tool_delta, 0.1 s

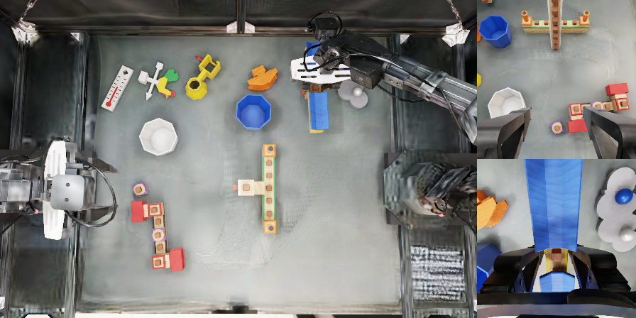R 197 793 260, 0 100 -1, 100 0 1, 31. L -227 594 4, 58 81 0, 0 0 -100, 55. Camera 864, 1 100 10, 100 -1 0

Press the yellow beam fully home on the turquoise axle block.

R500501505500499500486 L500500500500500500499
